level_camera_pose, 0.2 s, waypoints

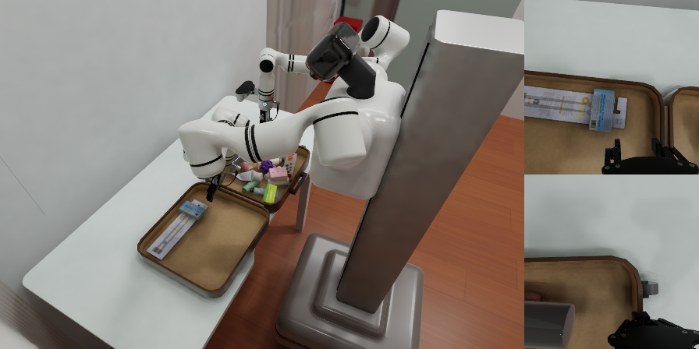R 13 843 1067, -1 100 1, 47 0 88, 6. L -156 800 708, -26 96 13, 36 -3 93, 48. Camera 894, 0 71 70, 100 0 0
R503711517499600501547500588006 L461700427474596513536497593048

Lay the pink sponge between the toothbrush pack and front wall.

R503711517500600499547501588000 L475698435478597512531496595054
